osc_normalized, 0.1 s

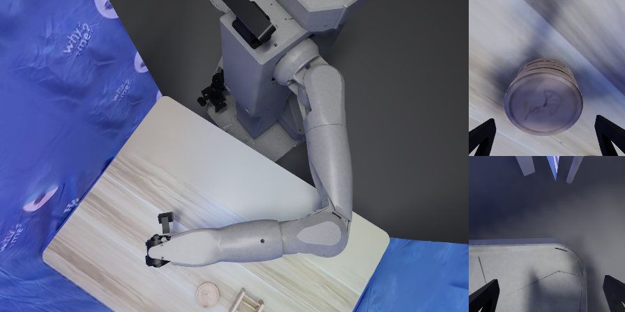R 156 -195 -403, 38 1 -93, 0 -100 -1, 89. L 647 298 73, 0 1 -100, -86 50 0, 89. Base. Camera 450 367 1091, -14 -17 -97, -78 63 0

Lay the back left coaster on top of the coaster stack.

[0.000, 0.000, 0.000, 0.000, 0.000, 0.000, -0.98, 0.011, 0.099, 0.009, -0.001, 0.000, 0.049, -1.00, 0.000, 0.000, 0.000]
